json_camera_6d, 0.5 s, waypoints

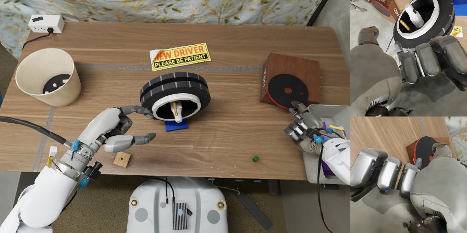R 389 -30 744, -43 -74 52, -26 -45 -86, 34, tips -38 -151 234, -35 -197 235, -9 -152 134, 12 -153 130, 32 -156 123. L -64 27 578, 82 13 56, -16 -88 44, 38, tips -56 145 228, -56 195 230, -23 155 128, -2 156 126, 18 165 120. Camera 823, 0 -41 -91
{"right": {"position": [0.389, -0.030, 0.744], "rotation": [-0.864, 0.503, 0.001, -0.261, -0.445, -0.856], "gripper": 0.034, "thumb": [-0.038, -0.151, 0.234], "index": [-0.035, -0.197, 0.235], "middle": [-0.009, -0.152, 0.134], "ring": [0.012, -0.153, 0.130], "little": [0.032, -0.156, 0.123]}, "left": {"position": [-0.064, 0.027, 0.578], "rotation": [-0.549, 0.451, 0.704, -0.162, -0.884, 0.439], "gripper": 0.038, "thumb": [-0.056, 0.145, 0.228], "index": [-0.056, 0.195, 0.230], "middle": [-0.023, 0.155, 0.128], "ring": [-0.002, 0.156, 0.126], "little": [0.018, 0.165, 0.120]}}

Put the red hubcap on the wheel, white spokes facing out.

{"right": {"position": [0.418, -0.007, 0.792], "rotation": [-0.989, 0.146, -0.038, -0.050, -0.551, -0.833], "gripper": 0.033, "thumb": [-0.038, -0.150, 0.234], "index": [-0.035, -0.197, 0.235], "middle": [-0.009, -0.152, 0.134], "ring": [0.012, -0.153, 0.130], "little": [0.032, -0.156, 0.123]}, "left": {"position": [-0.064, 0.027, 0.578], "rotation": [-0.549, 0.452, 0.703, -0.163, -0.883, 0.440], "gripper": 0.041, "thumb": [-0.055, 0.146, 0.228], "index": [-0.055, 0.195, 0.230], "middle": [-0.023, 0.155, 0.128], "ring": [-0.002, 0.156, 0.126], "little": [0.018, 0.165, 0.120]}}
